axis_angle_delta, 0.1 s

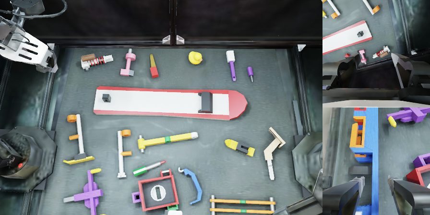R -209 55 63, 4 69 -72, 100 -5 0, 33. L 196 326 269, 17 -13 -98, 37 93 -6, 61. Camera -127 -7 849, 35 5 -94, 3 -100 -4

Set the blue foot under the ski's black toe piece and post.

right position: -0.2 0.8 0.9; rotation: 0.91 0.33 -0.26 1.6; gripper: 3.2
left position: 0.4 0.9 1.2; rotation: -0.01 -0.19 0.98 2.7
